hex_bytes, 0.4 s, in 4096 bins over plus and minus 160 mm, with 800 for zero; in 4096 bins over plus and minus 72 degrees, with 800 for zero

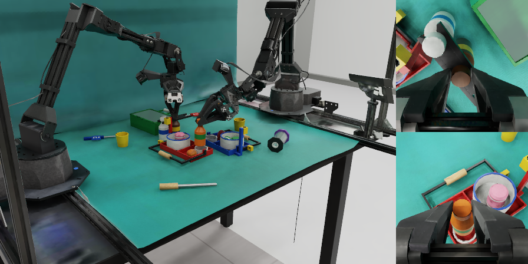R 9 352 1055, -83 54 -15, -17 2 99, 20. L -80 382 1206, 0 100 0, -12 0 99, 22. Camera 463, 0 35 94, 100 0 0

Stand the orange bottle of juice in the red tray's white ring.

7F07EE80D800800800D7E800800800801800804D6A
